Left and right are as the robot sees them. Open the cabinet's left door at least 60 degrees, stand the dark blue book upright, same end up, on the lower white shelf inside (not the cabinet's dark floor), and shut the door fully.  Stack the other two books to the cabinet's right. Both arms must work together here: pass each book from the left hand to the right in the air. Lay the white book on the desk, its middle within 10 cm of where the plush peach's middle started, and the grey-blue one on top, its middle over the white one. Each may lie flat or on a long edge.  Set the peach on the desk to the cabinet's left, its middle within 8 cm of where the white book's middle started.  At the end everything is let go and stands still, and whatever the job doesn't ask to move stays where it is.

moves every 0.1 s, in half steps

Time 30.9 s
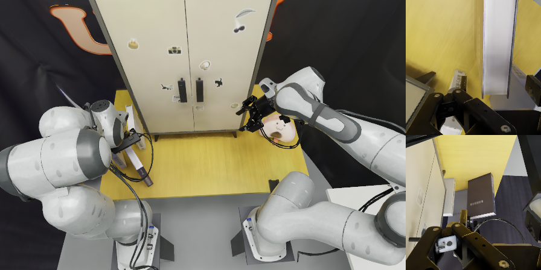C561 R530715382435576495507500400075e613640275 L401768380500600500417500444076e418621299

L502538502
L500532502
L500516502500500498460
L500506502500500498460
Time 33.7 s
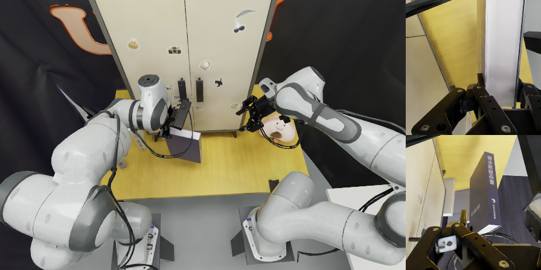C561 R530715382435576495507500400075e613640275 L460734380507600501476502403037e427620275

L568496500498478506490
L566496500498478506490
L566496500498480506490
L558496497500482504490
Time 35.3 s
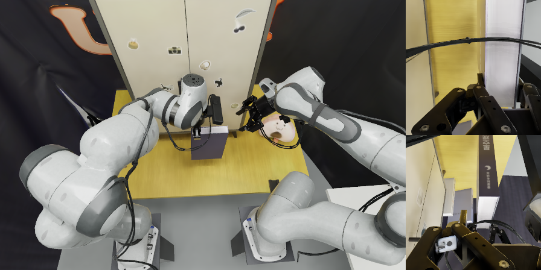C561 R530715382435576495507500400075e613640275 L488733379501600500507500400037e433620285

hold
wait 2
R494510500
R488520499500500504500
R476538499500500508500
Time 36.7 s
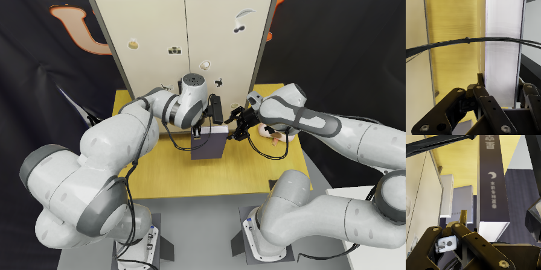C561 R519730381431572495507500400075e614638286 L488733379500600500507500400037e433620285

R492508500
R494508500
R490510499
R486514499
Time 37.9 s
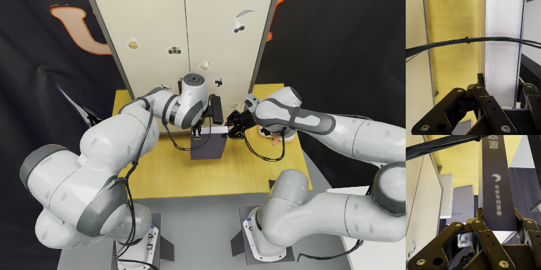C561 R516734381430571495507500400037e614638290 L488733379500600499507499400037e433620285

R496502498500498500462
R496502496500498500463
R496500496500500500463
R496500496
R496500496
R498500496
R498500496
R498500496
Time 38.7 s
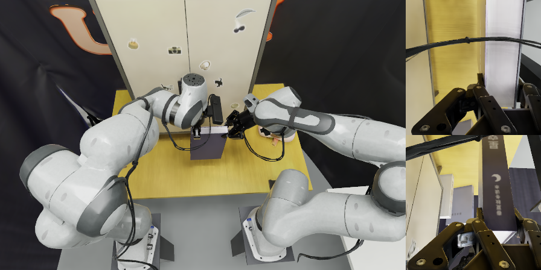C561 R516734381430571495507500400037e614638291 L488733379500600499507499400037e433620285

R498500496 L502498502502500500539
R498500496 L502498502502500500539
L502498502502500500538
L498500496500500500530
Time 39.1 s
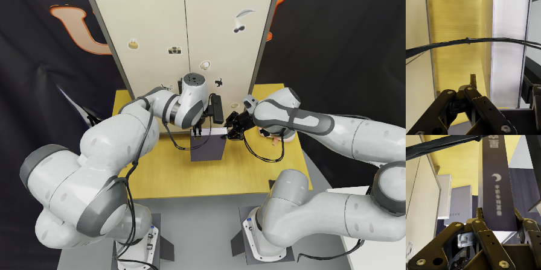C561 R515735380430571494507499400037e614638291 L488733379500600501507501400055e433620285

R504496506 L496478496498500500521
R502498504 L496454496498500500512
L496422502502510504500
L494410506506518508500
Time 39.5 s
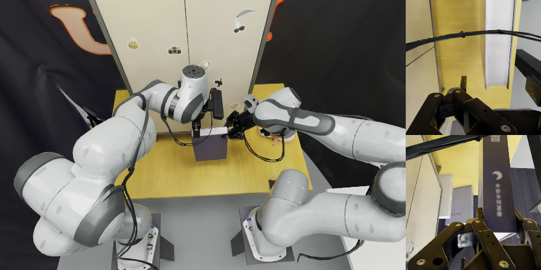C561 R515734381430571495507500400037e614638290 L488724380500600501504501400076e432620280

L489432511507526510500
L485462513509532513500
L487484517509532513500
L487480517511532513500
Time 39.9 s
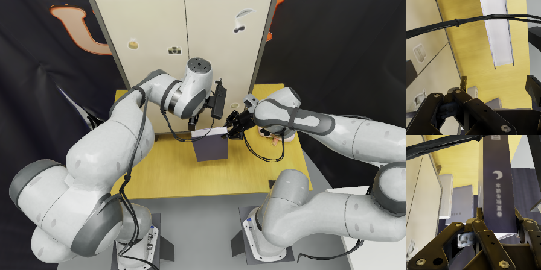C561 R515734381430571495507500400037e614638290 L485712384491599511479509403076e431620276

L487476517511532513500
L487478515511534513500
L487480515511534513500
L485478517511532513500
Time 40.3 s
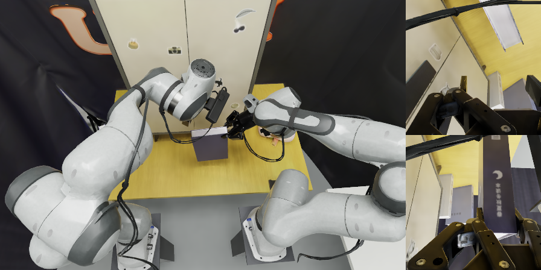C561 R515734381430571495507500400037e614638290 L483707387486596522454513412076e431620272

L485478517511532513500
L487480517511532513500
L487480517511534513481
L487480517511534513481
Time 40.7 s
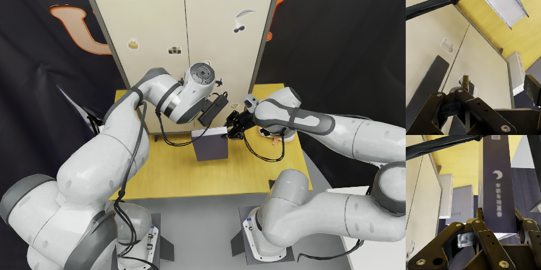C561 R515734381430571495507500400037e614638290 L480702392484593534432515428068e430621268

L487478517511532513485
L487480515511532513494
L487480515511534513500
L487480517511534511500
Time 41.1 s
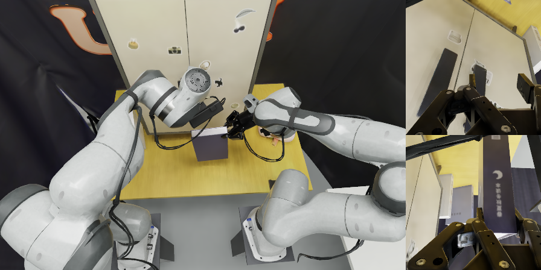C561 R515734381430571495507500400037e614638290 L478697396485588546415512448057e428622264

L485478517511534511500
L487478517511532513500
L487480515511532513500
L489480515511534513500
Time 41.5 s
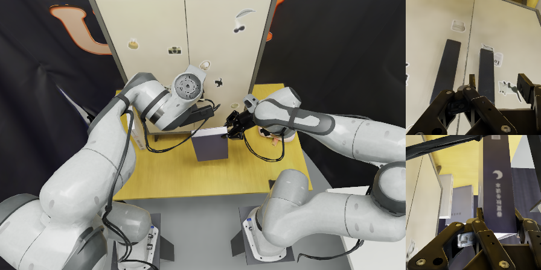C561 R515734381430571495507500400037e614638290 L476692399489583555405508469057e425622261

L487480517511534511500
L487480515511532511500
L491486512507526510500
L494490508506518508500
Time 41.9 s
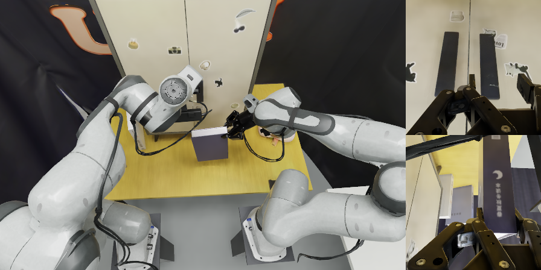C561 R515734381430571495507500400037e614638290 L473688403496577564400501493057e422623258

L498496504502508504500
hold
hold
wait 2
L499508510
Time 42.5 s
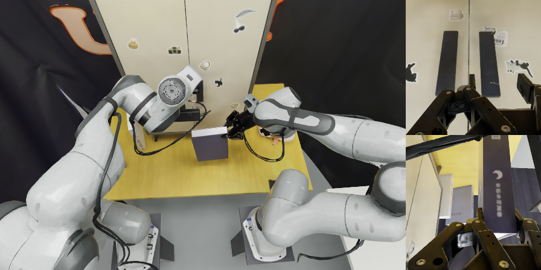C561 R515734381430571495507500400037e614638290 L473687403497577564400500495057e421623258

L499514522
L498520536
L499522544
L499522544
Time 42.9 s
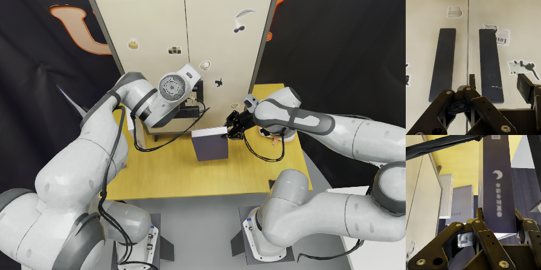C561 R515734381430571495507500400037e614638290 L473692410497577564400500495057e424621265

L501524544
L500520536
L500516530
L501506516502500500460
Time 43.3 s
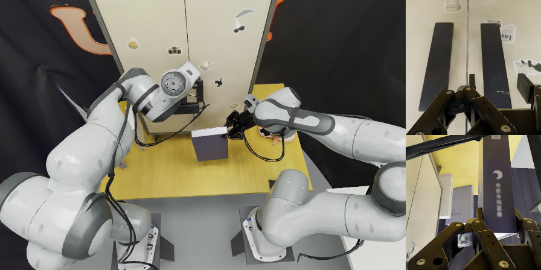C561 R515734381430571495507500400037e614638290 L472696416497577564400500495055e426620273

L502502508502500498460
L502500502500500498460
L500502502500500500460
L500502502500500500466
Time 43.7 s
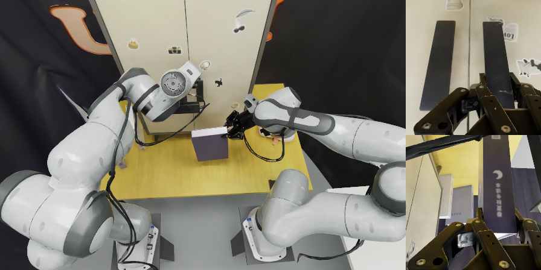C561 R515734381430571495507500400037e614638290 L473696417498577564400500496032e426620273

L498502504500500502469
L498502504500500502469
L498502504500500500469
L495502490500508500490
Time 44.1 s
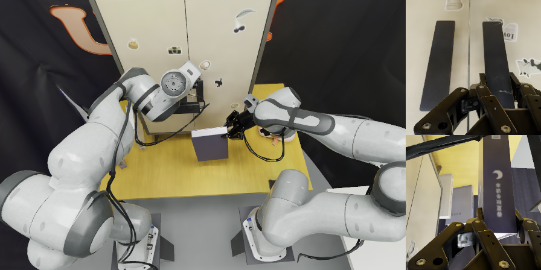C561 R515734381430571495507500400037e614638290 L473696417498577564400500497032e425620273

L493502478500514500490
L489502451500526500490
L484502435498532500490
L478502429498534498490
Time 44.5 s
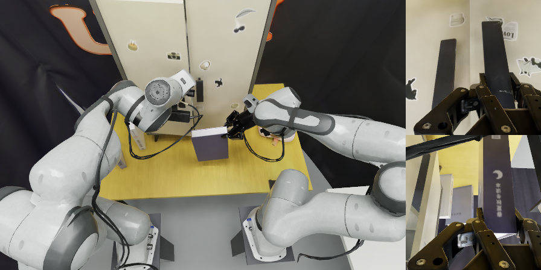C561 R515734381430571495507500400037e614638290 L472696408510577564401499516032e417622265

L474502432498534498490
L470502436498534498490
L466502438498534498490
L461502442498534498490
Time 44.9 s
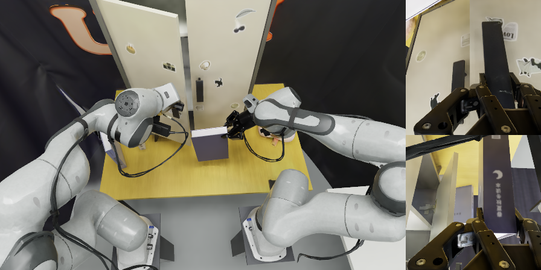C561 R515734381430571495507500400037e614638290 L466696395526577559409499541032e399629254

L459502443498534498490
L453502445498534498490
L451502449498534498490
L447500453498534498490
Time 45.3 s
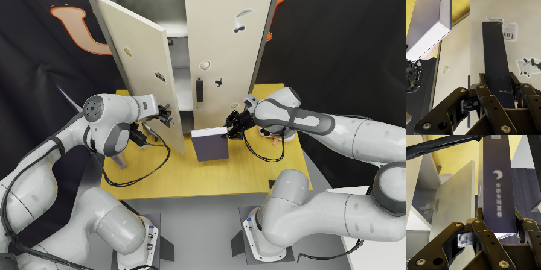C561 R515734381430571495507500400037e614638290 L458696383540577550423499564032e381642245

L446500457498534498490
L442500461500534498490
L442500464500534500490
L438500468500534500490
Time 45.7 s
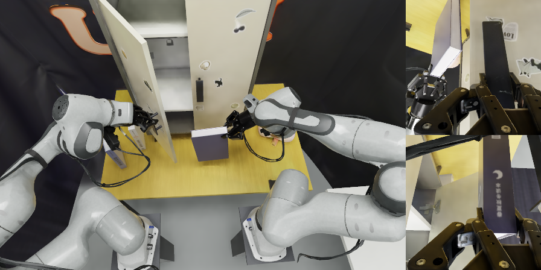C561 R515734381430571495507500400037e614638290 L447696375552577538442500581032e369657239

L438500472498534500490
L437500478498534500490
L443500483498530500490e465538514
L462500492500520500490e473528514
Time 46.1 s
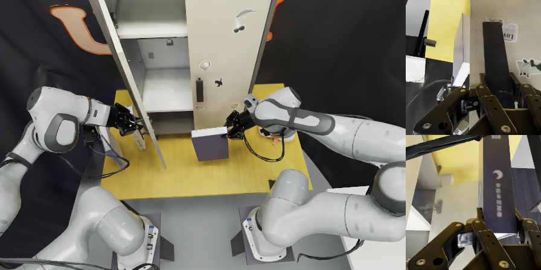C561 R515734381430571495507500400037e614638290 L435696370559577524462500593032e364666239

L470500496500516498490
L472500496500516498490
L470500496500516500490
L478500499500512500490
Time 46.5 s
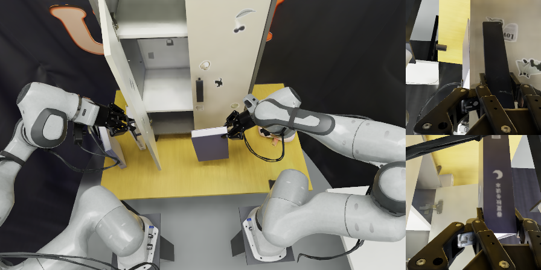C561 R515734381430571495507500400037e614638290 L429696369562577518472500596032e360668242

L484500501500508500490
L484500501500508500490
L486500501500508500490
L486500501500508500490
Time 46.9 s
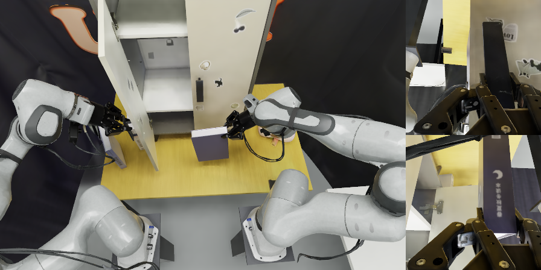C561 R515734381430571495507500400037e614638290 L426696368562577514478500598032e359669243

L486500501500508498490
L488500501500506498490
L494500502
hold
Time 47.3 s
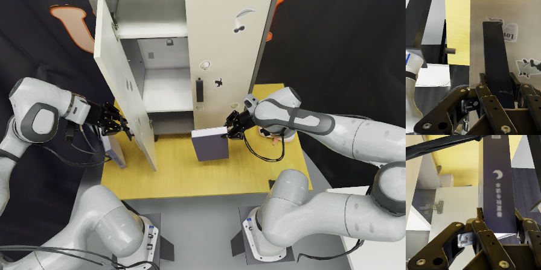C561 R515734381430571495507500400037e614637291 L424696368563577512482500598032e358669244

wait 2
R490490503494504496490
R480480505491508489490
R461462508485512481490
R451452509481518477490
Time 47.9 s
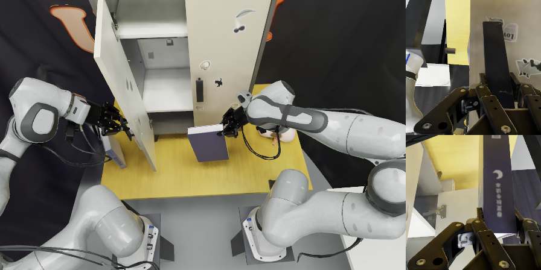C561 R510729382436577494498491400037e608633292 L424696368563576512482500598032e358670244

R447446513481522477490
R447446513481526479490
R449444513485528479490
R447442513487528479490
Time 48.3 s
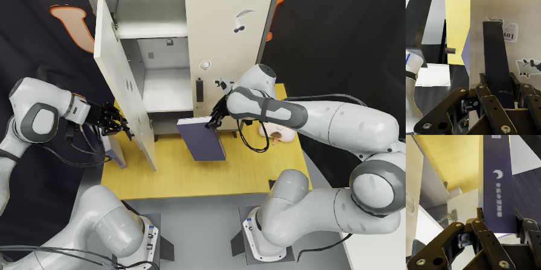C561 R498718385447585496477481405037e595626293 L424696368563576512482500598032e358670244

R447442515491532481490
R449444517495534484490
R451446517501534486490
R451446515505536486490
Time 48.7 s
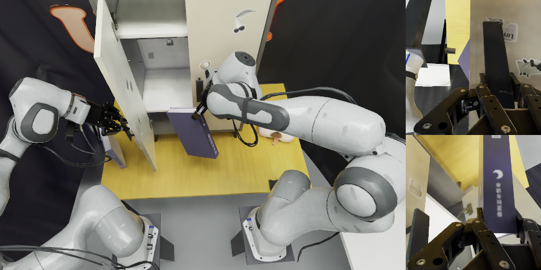C561 R486706388456590505452482414037e585623291 L424696368563576512482500598032e358670244

R455450517509536488490
R459452518513536489490
R463454518515534491490
R463456518518534493490
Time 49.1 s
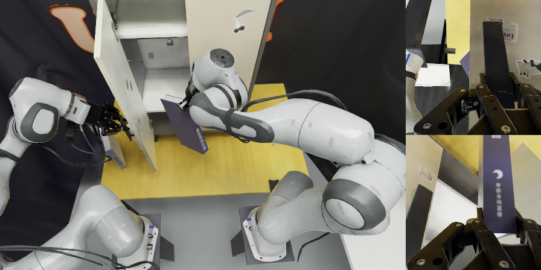C561 R476696391466591523431492428037e578621288 L424696368563576512482500598032e358670244

R463458518520534495490
R465460518520534493490
R465458518518534493490
R465456520520534495490
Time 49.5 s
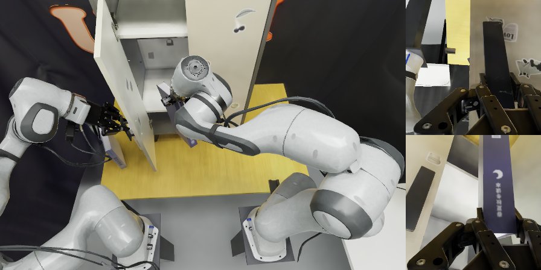C561 R469689393475588540417502444037e571620286 L424696368563576512481500598032e358670244

R467456520520534495490
R467458520520534495490
R468468528522532499490
R470478536526528506490
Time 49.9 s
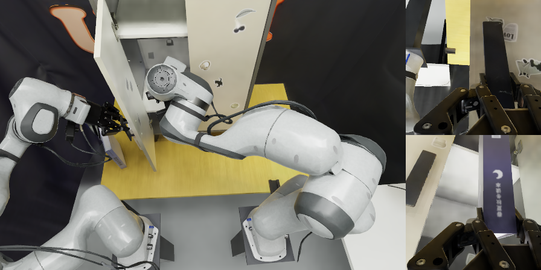C561 R460681398488580559406509468037e562619287 L424696368563576512481500598032e358670244

R477498545529522514490
R481508551531516520490
R486514561525510518490
R486514567519508513490
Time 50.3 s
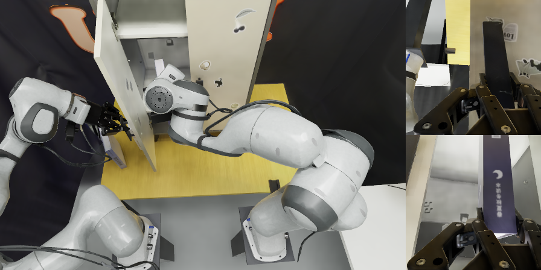C561 R456684408486567573402502480037e557619291 L424696368563576512481500598032e358670244

R484502573512506509490
R484500571506502504490
R488498571
R488498571
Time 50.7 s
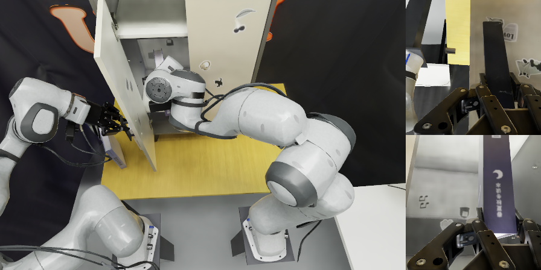C561 R453685422485565575402499481037e551620302 L424696368563576512481500598032e358670244

R488500571
R488500571
R490508560
R491516548500500498490
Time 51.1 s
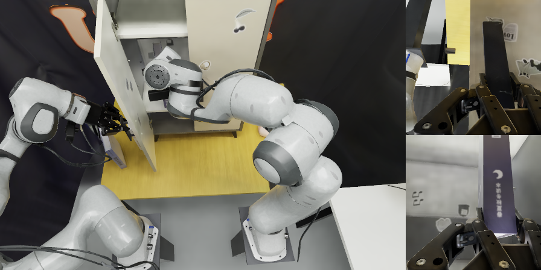C561 R451688435485565575402500481037e547622312 L424696368563576512481500598032e358670244

R494522528498500498490
R499518518496500498490
R506514506498502500538
R506512504498502500538
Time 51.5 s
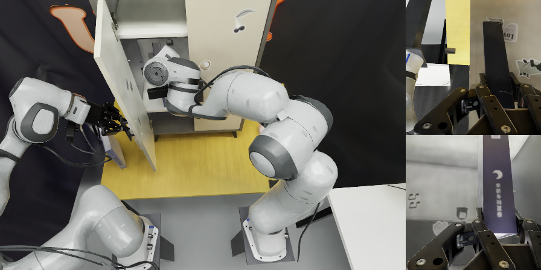C561 R450690437486566574402499481041e545624315 L424696368563576512481500598032e358670244

R506510504498502498538
R504498504500500498530
R507490490502500500520
R509494477502500500511
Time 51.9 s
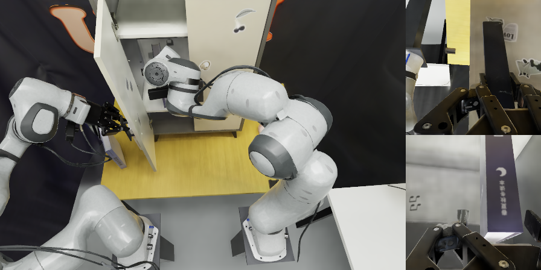C561 R450691437486566573402500481074e546623315 L424696368563576512481500598032e358670244

R511490457
R513486449
R515486445
R515488449
